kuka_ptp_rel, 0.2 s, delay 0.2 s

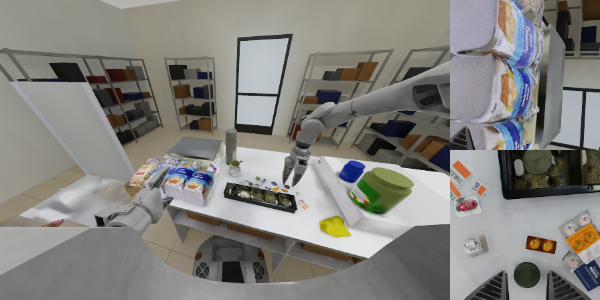R joints 27 -48 -143 -80 -9 42 45, 258 -324 34, 0 0 -100, 34 94 0, 36. L joints 153 -18 -12 -163 -97 21 25, 121 251 187, 93 -1 -36, 36 1 93, 119. Base. Camera -227 25 568, 84 0 -54, 0 -100 -1

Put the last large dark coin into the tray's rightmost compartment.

R: PTP_REL {A1 -0.56, A2 0.21, A3 0.09, A4 0.47, A5 -0.30, A6 -0.06, A7 -0.48}
